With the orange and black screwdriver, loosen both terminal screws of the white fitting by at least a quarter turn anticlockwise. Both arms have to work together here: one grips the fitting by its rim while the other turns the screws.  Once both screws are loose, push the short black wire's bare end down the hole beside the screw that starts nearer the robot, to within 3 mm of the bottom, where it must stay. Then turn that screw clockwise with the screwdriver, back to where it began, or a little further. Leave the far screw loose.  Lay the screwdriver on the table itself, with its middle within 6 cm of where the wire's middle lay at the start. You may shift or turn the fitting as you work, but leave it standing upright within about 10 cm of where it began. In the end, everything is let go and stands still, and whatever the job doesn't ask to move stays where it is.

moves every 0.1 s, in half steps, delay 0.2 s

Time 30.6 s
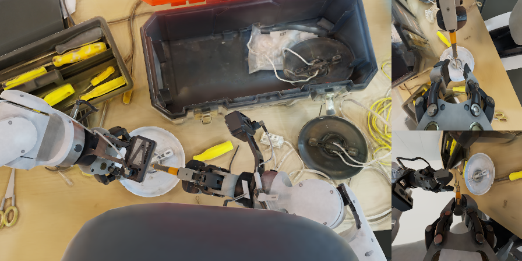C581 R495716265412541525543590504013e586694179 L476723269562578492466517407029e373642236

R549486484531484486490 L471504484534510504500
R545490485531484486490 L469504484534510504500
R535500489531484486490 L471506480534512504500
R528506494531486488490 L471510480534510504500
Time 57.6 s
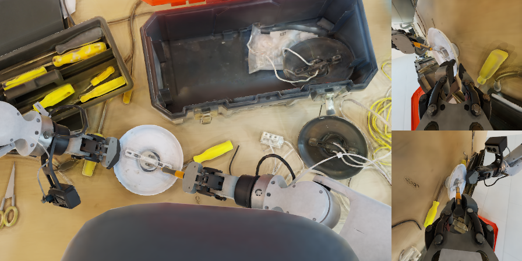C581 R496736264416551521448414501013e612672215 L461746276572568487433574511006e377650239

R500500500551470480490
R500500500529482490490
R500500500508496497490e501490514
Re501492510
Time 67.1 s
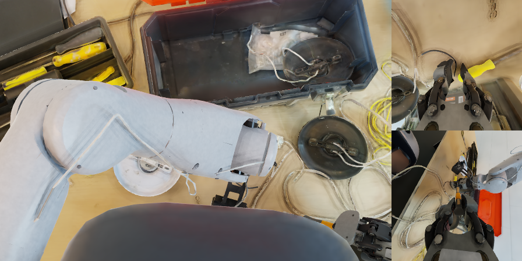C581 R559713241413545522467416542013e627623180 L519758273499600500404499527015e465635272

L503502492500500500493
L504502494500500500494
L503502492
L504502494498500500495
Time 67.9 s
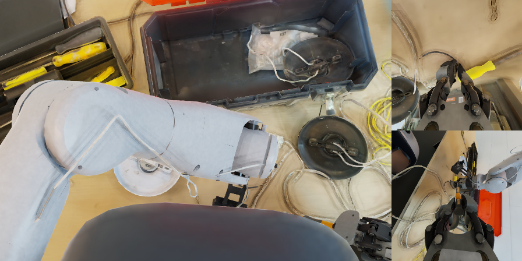C581 R559713241413545522467416542013e627623180 L519758272499600500403499526002e465636272

L502502496
L502502496
L502502496
L502502496
L502502496
L502502496
L502502496
L502502496
L502500496
L502498496
L494494494
L487488493
L484476497494492498499
L484466499488486499499
L490452503482480497499
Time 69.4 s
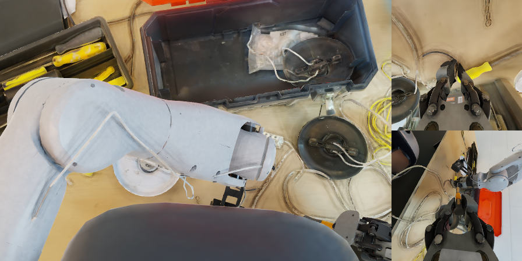C581 R559713241413545522467416542013e627623180 L517756271499600498403500525002e463634273

L498442502478474498499
L498442502476472498499
L496448500474472496499
L488456501474472496499
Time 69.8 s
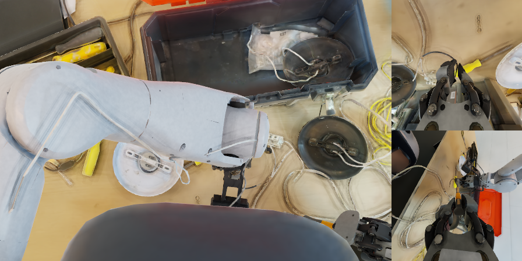C581 R559713241413545522467416542013e627623180 L515746270502598483400503508002e456629276

L484464501476470496499e474472506
L484468499476470498499e478470504
L476470500476472500499
L478470498474472498499
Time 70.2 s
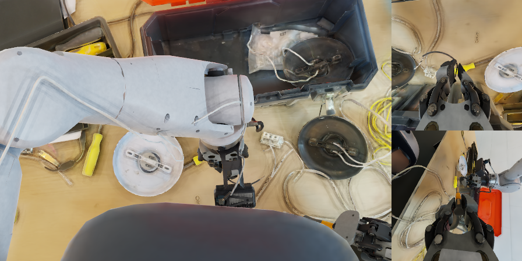C581 R559713241413545522467416542013e627623180 L513738268510593465401506487002e449625278

L478468498474472498499
L482468495474472498499e470484502
L482470495474470496499e474482502
L478472498476472498499
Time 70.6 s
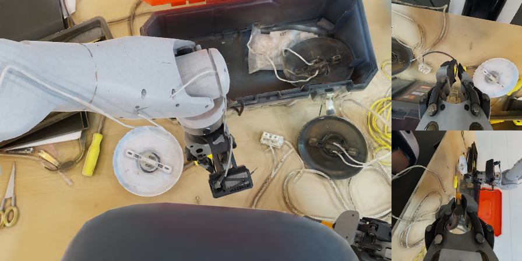C581 R559713241413545522467416542013e627623180 L510732266520585450406503466002e442623279

L476472498476472500499
L479470493474472498499
L479470493474472496499
L479470493474472498499e470486498
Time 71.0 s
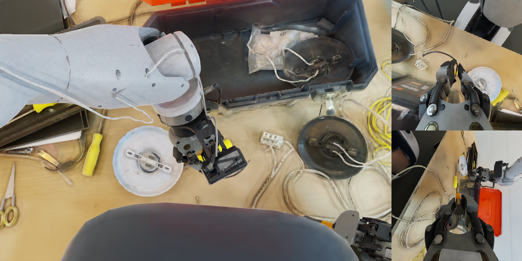C581 R559713241413545522467416542013e627623180 L507727266530576442413497451002e437622279

L479470491472472498499e476482498
L476472496474472498499
L476476496474470498499
L477484494474470498499
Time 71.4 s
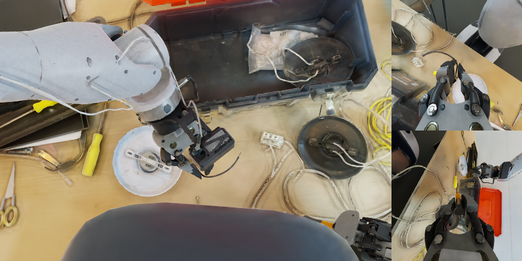C581 R559713241413545522467416542013e627623180 L503720264546561436426487434002e429621278

L475492492474472498499e474504496
L473500490472472498499e480510497
L471506492472472500499
L471508492472472498499
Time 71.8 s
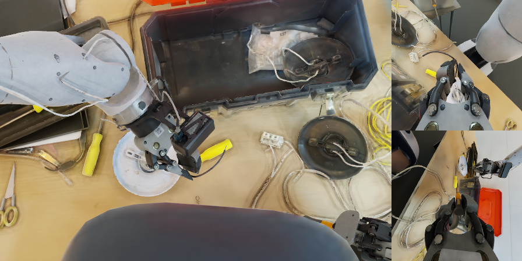C581 R559713241413545522467416542013e627623180 L499717263560548436440475424002e422622277

L473506490474472498499
L473506490474470498499
L473504490472470496499e477518492
L473506490472472498499e481518493
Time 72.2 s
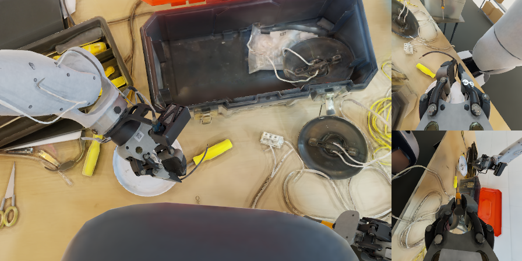C581 R559713241413545522467416542013e627623180 L494718262573536442456461419002e416626276

L473508490472474500499
L473504492472472498499
L473506492472470496499
L473506490472470496499
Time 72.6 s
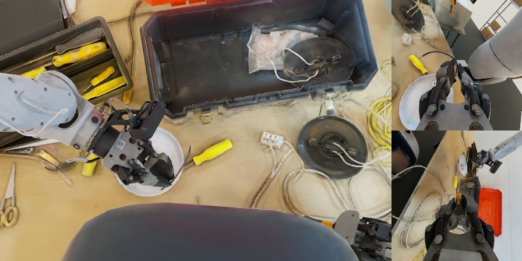C581 R559713241413545522467416542013e627623180 L489719260585524452471445421002e411630274

L473508490472472498499e479520489
L473506492472472498499e483516489
L473506490474472498499
L473506490472470498499
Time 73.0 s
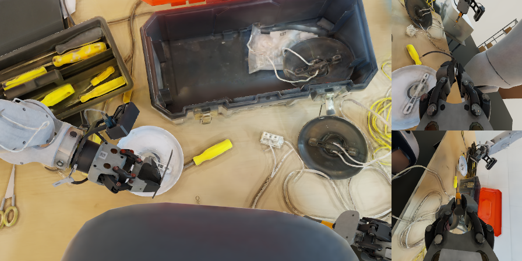C581 R559713241413545522467416542013e627623180 L484720259593513467485431429002e405635271

L473506490472470498499
L475510492474474498499
L477514494474474498499
L488518497482480497499e502526494
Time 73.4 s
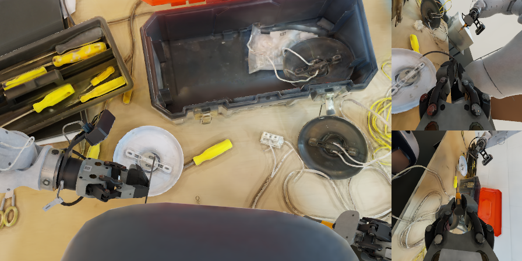C581 R559713241413545522467416542013e627623180 L479721258598507484496419441002e401639268

L494520496488488499499e508522499
L498518498492494501499
L498514500494494500499
L500512502496494500499
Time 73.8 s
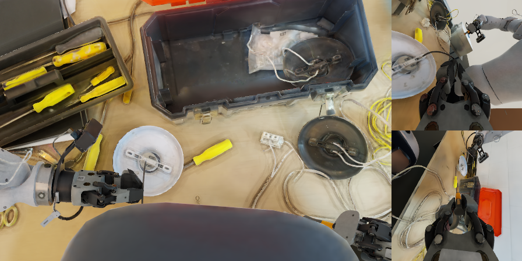C581 R559713241413545522467416542013e627623180 L477725257600505494501414450002e400644266

L500512502496494498499
L500510502496496498499
L502510500496496500499
L502504504
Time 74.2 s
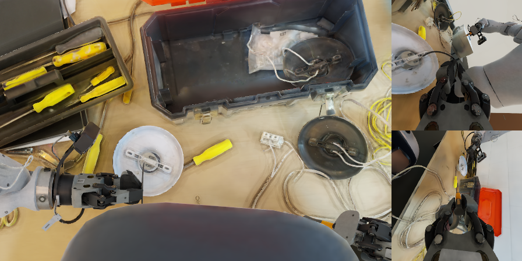C581 R559713241413545522467416542013e627623180 L477727257600505497503412453002e400646266

hold
hold
hold
L502504502
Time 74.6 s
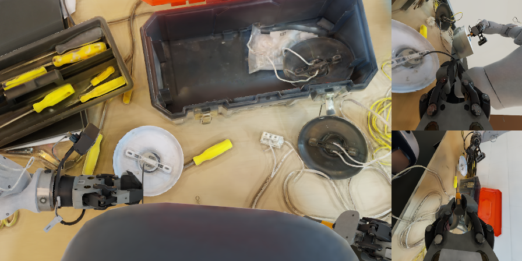C581 R559713241413545522467416542013e627623180 L477728257600505499504412453002e401647265

L502508502
L502510502
L502512502
L500508502
L500508500
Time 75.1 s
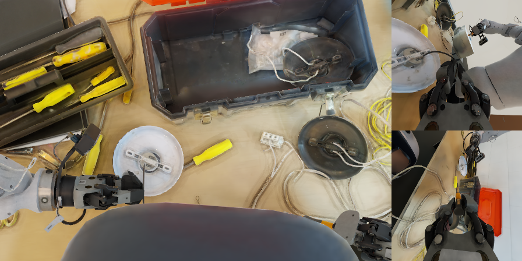C581 R559713241413545522467416542013e627623180 L477730257600505499504412453002e401648265

L500508500
L502506500
hold
hold
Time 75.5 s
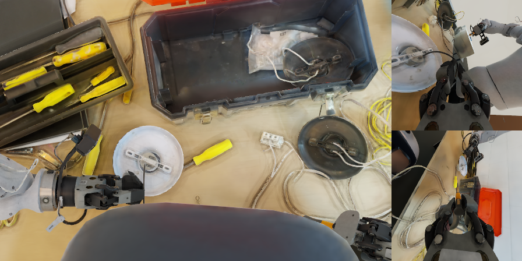C581 R559713241413545522467416542013e627623180 L477731257600505499504412453002e402650265

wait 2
L500500500
L498502500
L498504500
L500506500
L500506500
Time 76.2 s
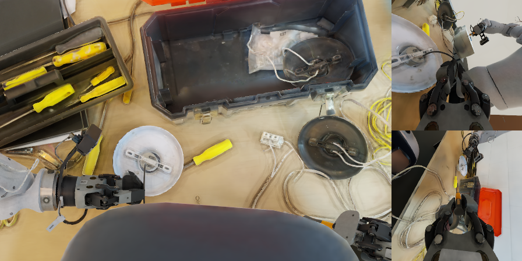C581 R559713241413545522467416542013e627623180 L477732258600505499504412453002e402650265

L500504500
hold
hold
hold
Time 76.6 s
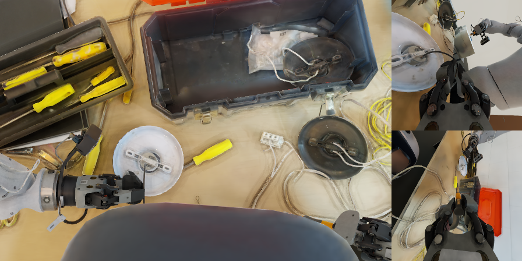C581 R559713241413545522467416542013e627623180 L477732258600505499504412453002e402651265

hold
L500502500
L500506500
L500508500
L500508498
L500508500
L500508500
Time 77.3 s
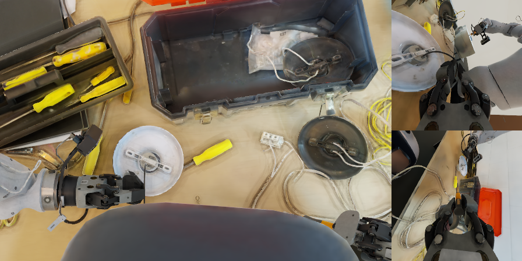C581 R559713241413545522467416542013e627623180 L477733258600505499504412453002e403652264

L500504500e493506492
Le491504493
hold
hold
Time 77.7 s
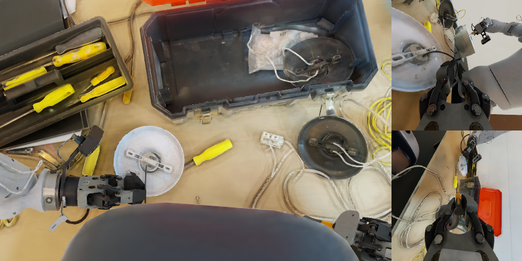C581 R559713241413545522467416542013e627623180 L477734257600505498503412453002e402653264

hold
L498502500500500500514
L498502500500500500505
hold
hold
